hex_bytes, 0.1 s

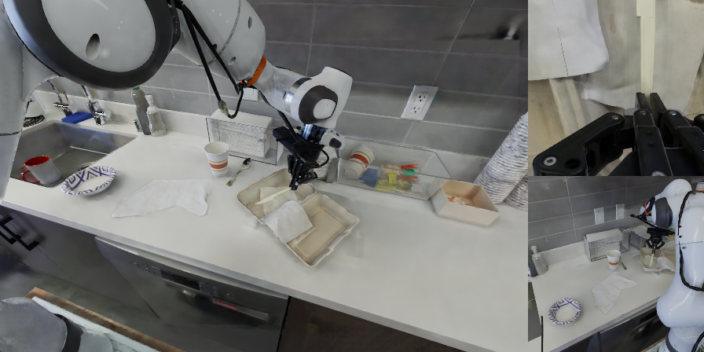R 109 452 521, -22 97 -12, -44 1 90, 7. Camera 682, 2 62 78, 100 -3 0

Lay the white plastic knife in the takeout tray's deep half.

800800800800800800FFF
